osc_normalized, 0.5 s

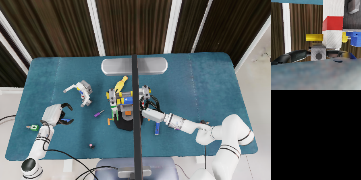R 457 -87 269, 96 9 -25, -9 100 -1, 37, tips -10 96 123, -26 125 149, -24 69 86, -40 74 74, -55 78 62. L 392 289 257, 25 -60 -76, 97 11 23, 43, tips -12 90 127, 3 128 151, 10 72 83, 28 75 80, 45 79 71. Camera -43 0 1238, 49 -2 -87, -6 -100 -1

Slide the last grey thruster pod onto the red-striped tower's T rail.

[-0.013, 0.032, -0.013, 0.000, 0.000, 0.000, 1.00, 0.000, 0.000, 0.000, 0.000, 0.000, 0.000, 0.000, 0.000, 0.000, 0.000, 0.000, 0.000, 0.000, 0.000, 0.000, 0.000, 0.000, 0.000, 0.000, 0.000, 0.000, 0.05, 0.000, 0.000, 0.000, 0.000, 0.000, 0.000, 0.000, 0.000, 0.000, 0.000, 0.000, 0.000, 0.000, 0.000, 0.000]
